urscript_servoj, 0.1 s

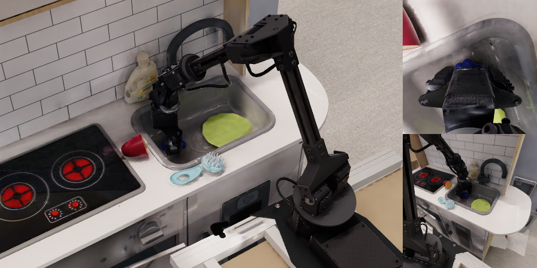R joints 16 28 19 -1 43 -49, 321 92 25, 1 1 -100, 91 -42 0, 53. Camera -510 555 1038, 58 -37 -72, -53 -84 0
servoj([0.2771, 0.4904, 0.3278, -0.0177, 0.7557, -0.8577])
rq_move(0)

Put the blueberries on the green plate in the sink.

servoj([0.2756, 0.5221, 0.3259, -0.0183, 0.7460, -0.8422])
